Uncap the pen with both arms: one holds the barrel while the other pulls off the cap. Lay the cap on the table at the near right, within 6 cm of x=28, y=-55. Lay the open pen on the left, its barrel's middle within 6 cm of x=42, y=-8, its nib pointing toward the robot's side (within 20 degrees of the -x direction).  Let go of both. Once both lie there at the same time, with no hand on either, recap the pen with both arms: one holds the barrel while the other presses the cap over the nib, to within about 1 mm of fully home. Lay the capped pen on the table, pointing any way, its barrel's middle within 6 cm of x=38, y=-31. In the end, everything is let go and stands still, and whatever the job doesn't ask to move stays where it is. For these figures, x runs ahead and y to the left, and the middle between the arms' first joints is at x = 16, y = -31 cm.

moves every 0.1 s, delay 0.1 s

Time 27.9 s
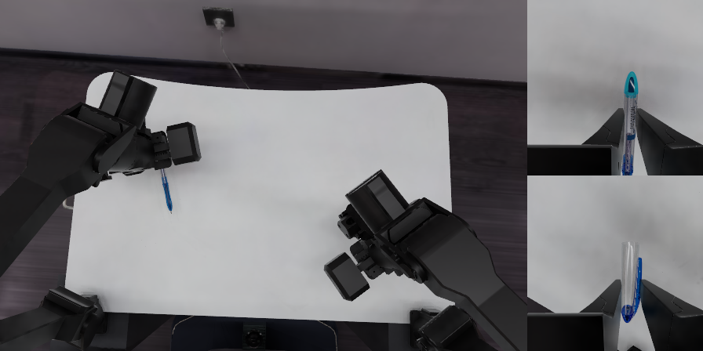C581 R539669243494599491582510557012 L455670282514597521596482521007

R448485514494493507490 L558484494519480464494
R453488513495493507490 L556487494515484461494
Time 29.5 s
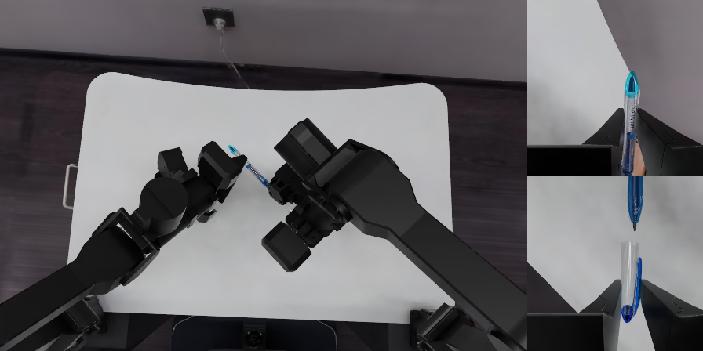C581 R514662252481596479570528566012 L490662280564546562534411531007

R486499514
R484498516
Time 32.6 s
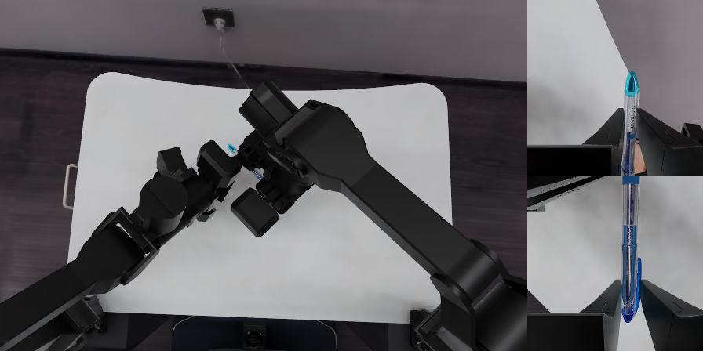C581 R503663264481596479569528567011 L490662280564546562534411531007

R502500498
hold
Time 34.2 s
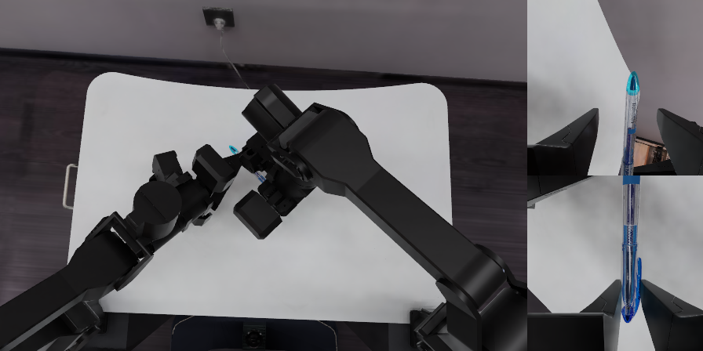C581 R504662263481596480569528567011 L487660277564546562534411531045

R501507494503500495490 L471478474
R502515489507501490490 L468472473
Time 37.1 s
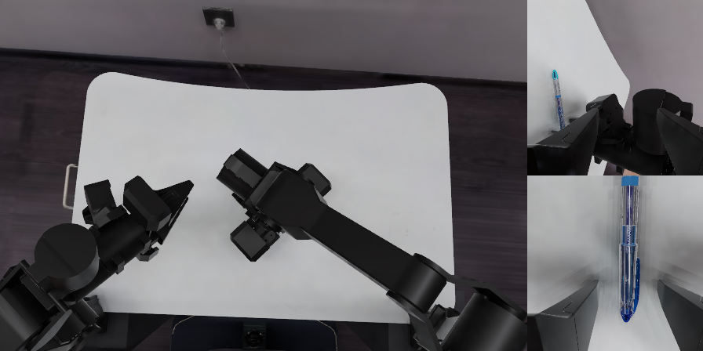C581 R505685257501600495573503568044 L471643264564546562534411531045

R501464500
R501459500
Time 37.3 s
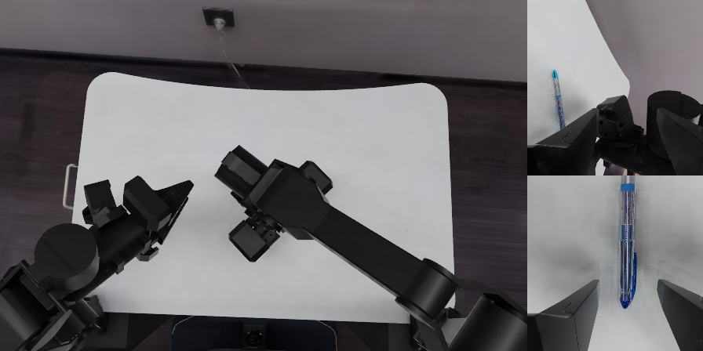C581 R505680257501600495573503568044 L471643264564546562534411531045

R501460499
R500469500
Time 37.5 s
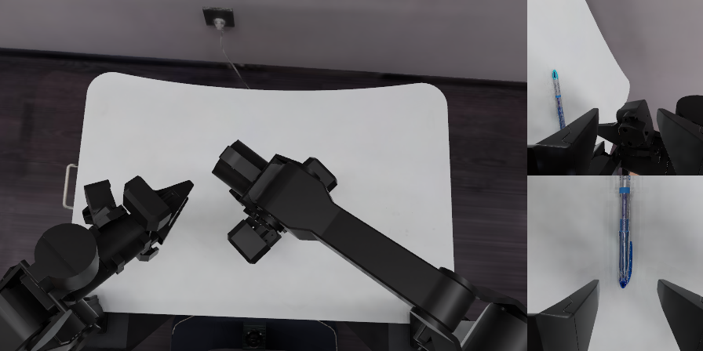C581 R505672257501600495573503568044 L471643264564546562534411531045

R500479499
R500490499
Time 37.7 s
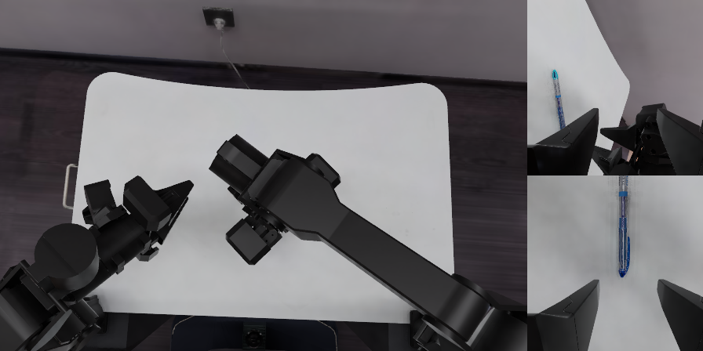C581 R505666257501600495573503568044 L471643264564546562534411531045

R500496500
hold
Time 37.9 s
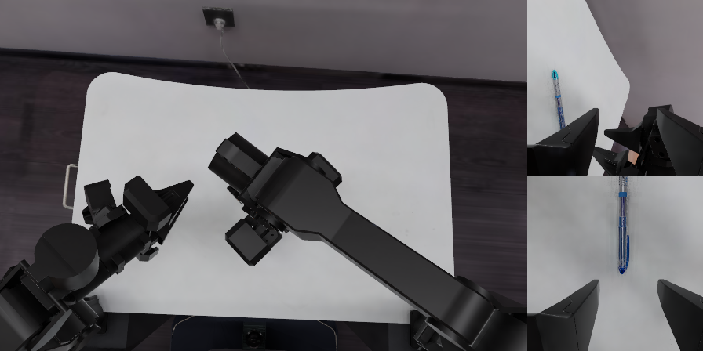C581 R505664257501600495573503568044 L471643264564546562534411531045

hold
hold
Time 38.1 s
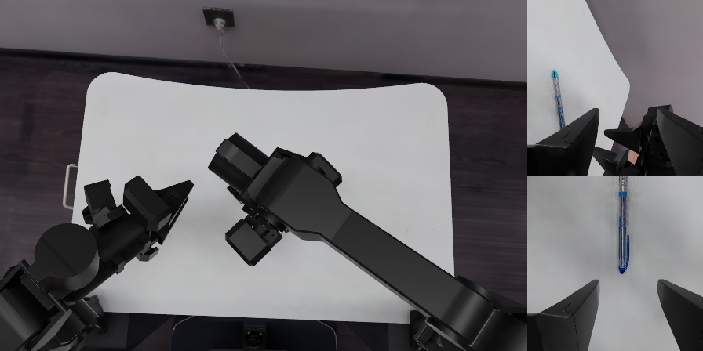C581 R505664257501600495573503568044 L471643264564546562534411531045

hold
hold
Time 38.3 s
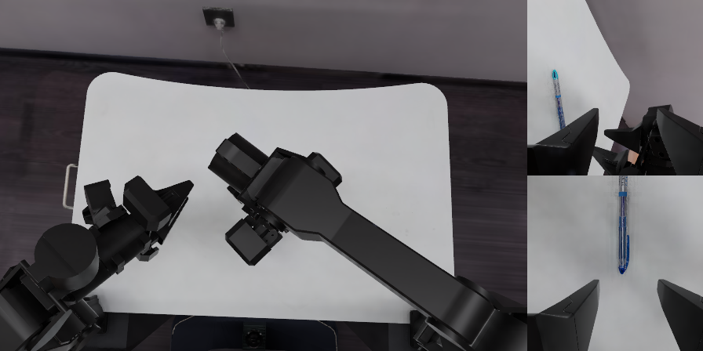C581 R505664257501600495573503568044 L471643264564546562534411531045

hold
hold
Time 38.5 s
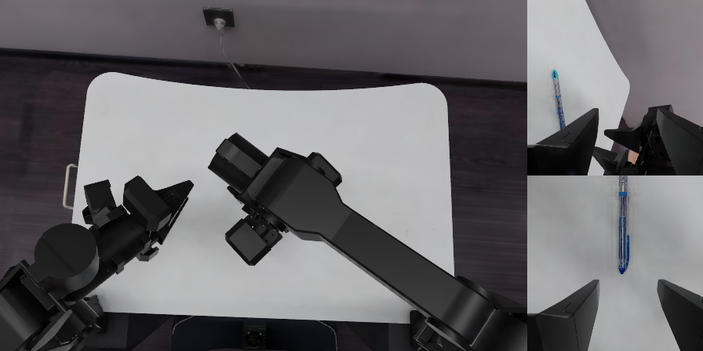C581 R505664257501600495573503568044 L471643264564546562534411531045

hold
hold
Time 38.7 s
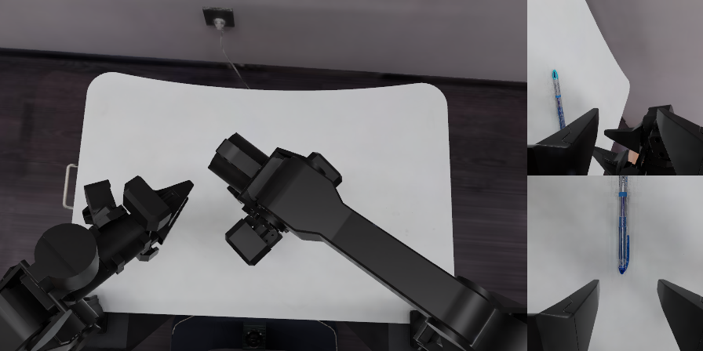C581 R505664257501600495573503568044 L471643264564546562534411531045

hold
hold
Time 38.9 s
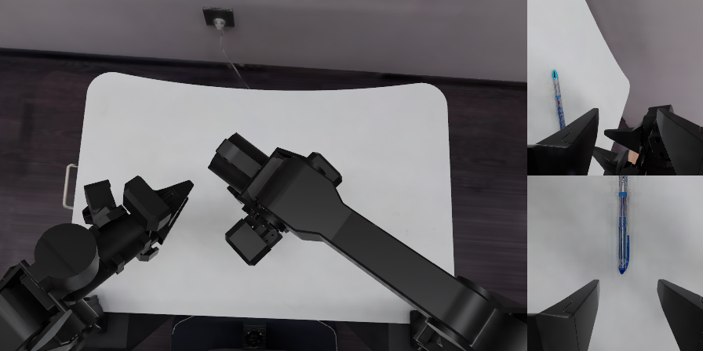C581 R505664257501600495573503568044 L471643264564546562534411531045

hold
hold
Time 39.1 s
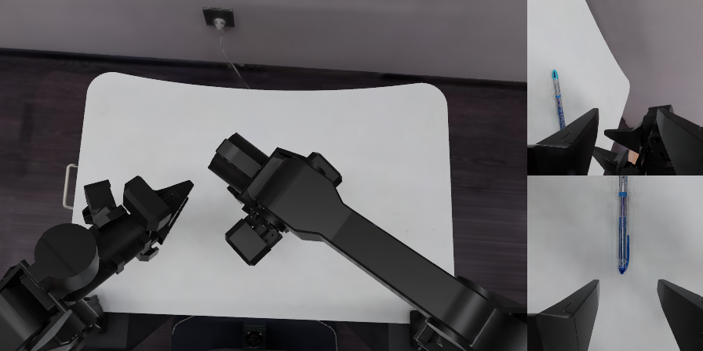C581 R505664257501600495573503568044 L471643264564546562534411531045

done
